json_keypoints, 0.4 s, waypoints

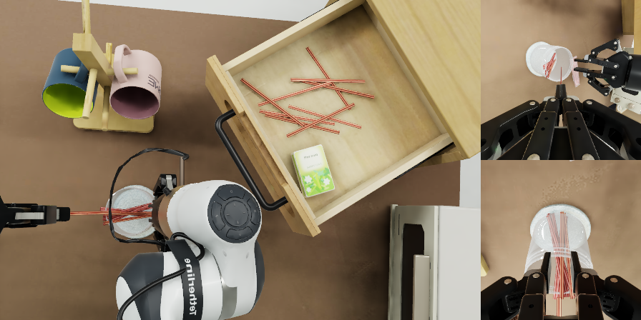R 538 -64 116, -1 34 -94, -100 -6 -1, 23. L 530 74 214, 4 -61 -79, 5 -79 61, 3. Camera 553 -140 1010, 10 -8 -99, 5 -99 9
{"right": {"points": [539.8, -105.0, 228.4, 559.6, -63.0, 115.7, 516.6, -65.7, 115.4]}, "left": {"points": [525.7, 147.9, 308.6, 530.5, 65.4, 220.9, 529.4, 83.2, 207.0]}}

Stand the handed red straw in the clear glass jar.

{"right": {"points": [536.4, -107.1, 210.2, 556.2, -65.2, 97.4, 512.8, -67.9, 97.2]}, "left": {"points": [526.1, 131.5, 280.0, 530.4, 49.8, 191.7, 529.4, 65.7, 179.2]}}
